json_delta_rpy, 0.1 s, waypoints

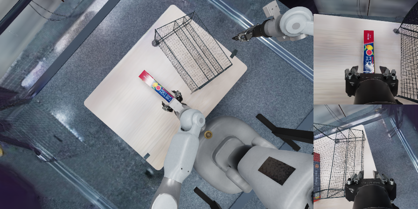R 502 -403 215, 37 8 -93, -24 -96 -18, 32. L 564 22 86, 50 -10 -86, -1 -99 11, 75. Camera 547 120 1168, 3 -3 -100, -75 -66 0

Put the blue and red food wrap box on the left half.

{"right": {"position": {"x": 0.2, "y": -0.2, "z": 0.3}, "rotation": {"roll": 0.2, "pitch": 0.1, "yaw": 0.1}, "grip": 0.33}, "left": {"position": {"x": 11.6, "y": -1.4, "z": -19.4}, "rotation": {"roll": 0.0, "pitch": 0.2, "yaw": 0.1}, "grip": 0.76}}
